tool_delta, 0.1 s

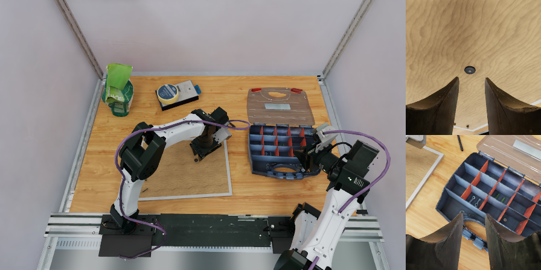R 310 744 359, -46 40 80, 87 -1 50, 30. L -32 925 427, 3 100 4, 57 2 -82, 30. Camera 969, -2 87 49, 100 2 0

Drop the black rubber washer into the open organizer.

R500500500500500500501 L493502499499497500501
